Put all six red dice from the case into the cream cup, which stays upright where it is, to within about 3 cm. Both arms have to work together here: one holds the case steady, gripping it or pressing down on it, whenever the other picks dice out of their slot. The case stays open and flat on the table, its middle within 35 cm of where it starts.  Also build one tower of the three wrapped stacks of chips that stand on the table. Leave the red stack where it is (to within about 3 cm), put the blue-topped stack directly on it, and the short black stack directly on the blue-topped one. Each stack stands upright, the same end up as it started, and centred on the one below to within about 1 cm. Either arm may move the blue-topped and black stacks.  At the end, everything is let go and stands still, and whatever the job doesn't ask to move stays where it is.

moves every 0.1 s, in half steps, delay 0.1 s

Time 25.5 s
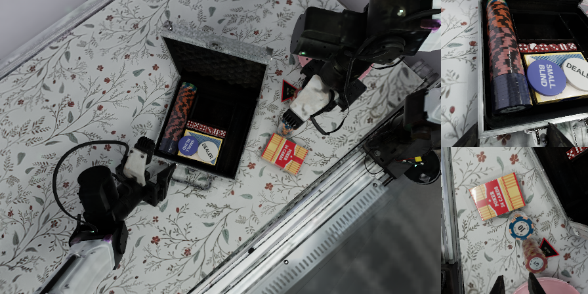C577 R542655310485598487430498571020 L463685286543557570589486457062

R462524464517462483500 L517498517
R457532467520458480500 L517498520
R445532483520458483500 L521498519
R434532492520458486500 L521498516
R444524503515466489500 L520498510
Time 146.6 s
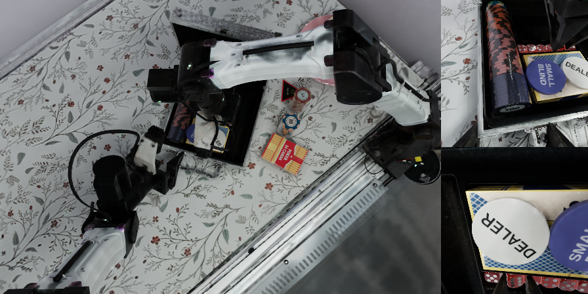C577 R496686313515599499405515526015 L468685293542554573589488457062

R457482510501500520500 L498510493494496498490
R454484513501500520500 L498510493494496498490
R451486513501500523500 L498510493494496498490
R451486513501500523500 L498510493494496498490
R451486513501500523500 L498510493494496498490
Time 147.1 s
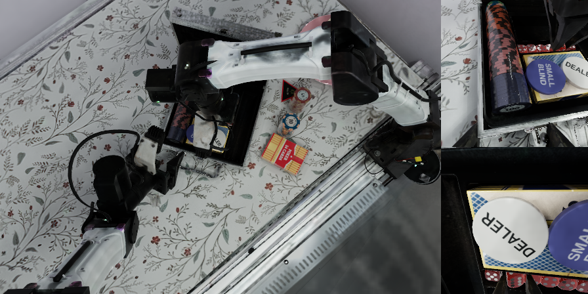C577 R496686313516599499405516525015 L468685293542554573589488457062

R451486513501500523500 L498510493494496498490
R451486513501500523500 L498510493494496498490
R451486513501500523500 L498510493494496498490
R451486513503500524500 L498510493494496498490
R453486514503500524500 L498510493494496498490
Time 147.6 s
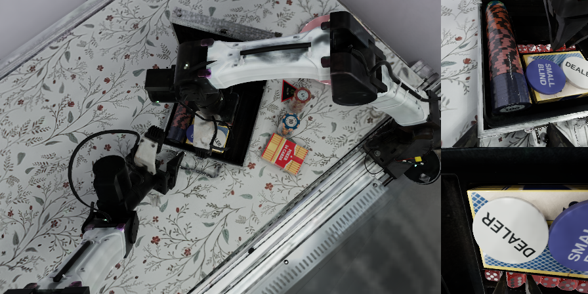C577 R496686313517599499405517525015 L468685293542554573589488457062

R451486513501500525500 L498510493494496498490
R451486513503500524500 L498510493494496498490
R451486513503500524500 L498510493494496498490
R451486513501500525500 L498510493494496498490
R451486513501500525500 L498510493494496498490
R453486514503500524500 L498510493494496498490
R500500500500500500500 L498510493494496498490
L498510493494496498490
L498510493494496498490
L498510493494496498490
L498510493494496498490
L498510493494496498490
L498510493494496498490
R490496502500502506500 L498510493494496498490
R482496502500502506500 L498510493494496498490
R478496504500504508500 L498510493494496498490
R478490504500502508500 L498510493494496498490
R475486504501502511500 L498510493494496498490
R475482504501502511500 L498510493494496498490
R472480504501502511500 L498510493494496498490
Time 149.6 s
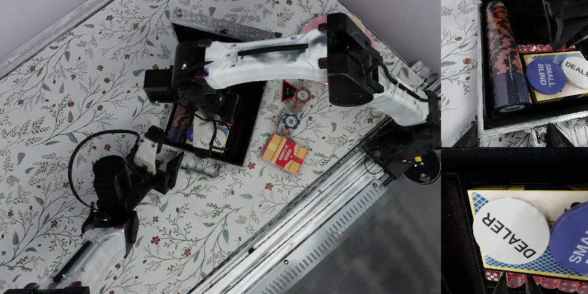C577 R496686313519598499405518525015 L468685293542554573589488457062

R472478504501502511500 L498510493494496498490
R471478506499502513500 L498510493494496498490
R471480506501502514500 L498510493494496498490
R472484504501502514500 L498510493494496498490
R473486506501502514500 L498510493494496498490
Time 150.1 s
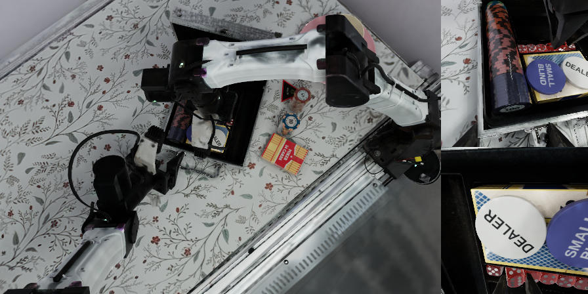C577 R496685313520598499405520525015 L468685293542554573589488457062

R473488506501502514500 L498510493494496498490
R473488506501502514500 L498510493494496498490
R473488506501502514500 L498510493494496498490
R473488506501502514500 L498510493494496498490
R473488506501502514500 L498510493494496498490
R473488506501502514500 L498510493494496498490
R473488506501502514500 L498510493494496498490
R473488506501502514500 L498510493494496498490
R473488506501502514500 L498510493494496498490
R473488506501502514500 L498510493494496498490
R471486506501502514500 L498510493494496498490
R471482506501502517500 L498510493494496498490
R469480507501502517500 L498510493494496498490
R468480506501502517500 L498510493494496498490
R464474508501502520500 L498510493494496498490
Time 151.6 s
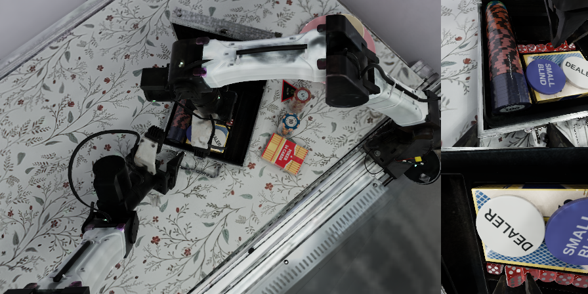C577 R495684313520598499405519525015 L468685293542554573589488457062

R459470509501502523500 L498510493494496498490
R455470511501502523500 L498510493494496498490
R458470511501502523500 L498510493494496498490
R469476510500502518500 L498510493494496498490
R521486503495502493500 L498510493494496498490
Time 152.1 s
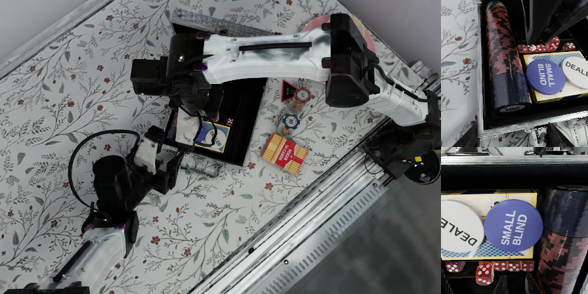C577 R482681315500600502403499525015 L468685293542554573589488457062

R552490498493502481500 L498510493494496498490
R565490493491502474500 L498510493494496498490
R570492490490500472500 L498510493494496498490
R573492490491500471500 L498510493494496498490
R573492490491500471500 L498510493494496498490
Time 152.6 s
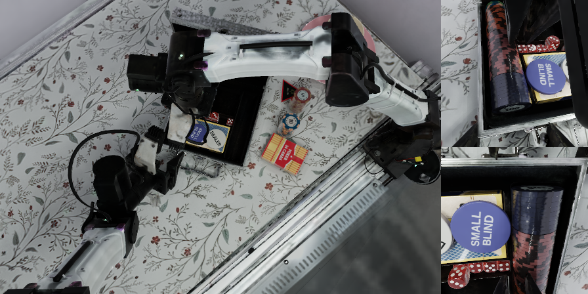C577 R478681316493600503403492525015 L468685293542554573589488457062

R576492490490500469500 L498510493494496498490
R573494490491500471500 L498510493494496498490
R570494490491500471500 L498510493494496498490
R564492488491500474500 L498510493494496498490
R557492487493500478500 L498510493494496498490
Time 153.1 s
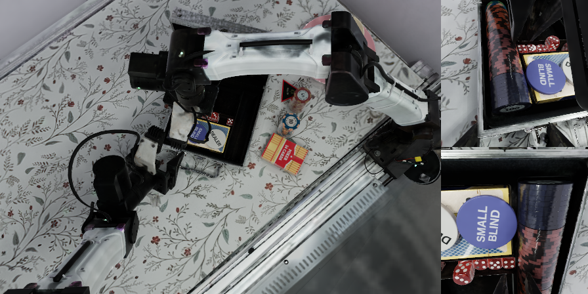C577 R480681317496600502403496525015 L468685293542554573589488456062

R548492489495500482500 L498510493494496498490
R535490494498500487500 L498510493494496498490
R522488496500500492500 L498510493494496498490
R511492499 L498510493494496498490
R506498500 L498510493494496498490
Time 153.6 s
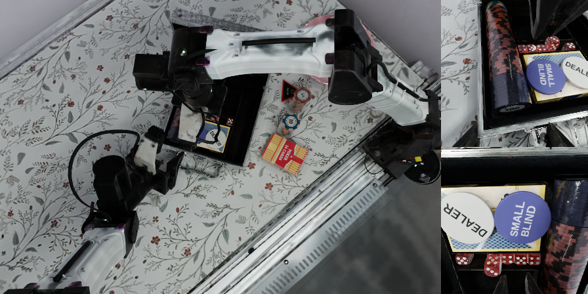C577 R487680316505600500403505525015 L468685293542554573589488456062

L498510493494496498490
R494500500 L498510493494496498490
R494500500 L498510493494496498490
R494500500 L498510493494496498490
R494500500 L498510493494496498490
R494500500 L498510493494496498490
R494500500 L498510493494496498490
R494500500 L498510493494496498490
R494500500 L498510493494496498490
R504500498502500504517 L498510493494496498490
R514500496502502507517 L498510493494496498490
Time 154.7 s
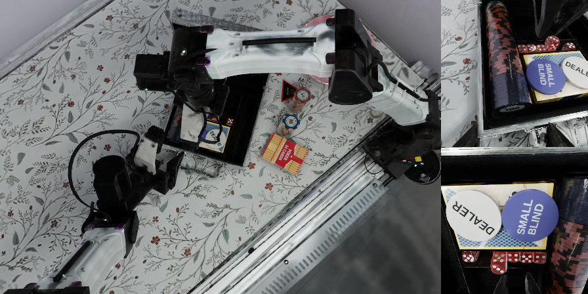C577 R488680316506600500403506525017 L468685293542554573589488456062

R527500494500502508512 L498510493494496498490
R531496495501502511500 L498510493494496498490
R515496498501502511500 L498510493494496498490
R503508497500502508500 L498510493494496498490
R493522499 L498510493494496498490
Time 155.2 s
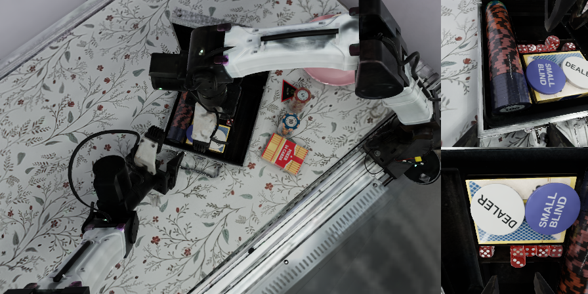C577 R493678315502600500403502525031 L468685293542554573589488456062

R500536500 L498510493494496498490
R506538500 L498510493494496498490
R507536498 L498510493494496498490
R507534498 L498510493494496498490
R507536498 L498510493494496498490
